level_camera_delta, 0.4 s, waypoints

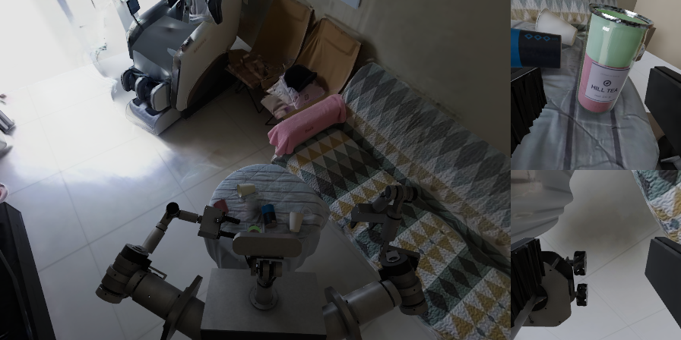R 486 1157 502, -2 100 1, 100 2 -4, 72. L -70 1237 515, 95 28 -14, -8 -22 -97, 72. Camera 1333, 1 83 56, 100 -2 0

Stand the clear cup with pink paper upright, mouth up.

R500500500500500500499 L451464554438473544501
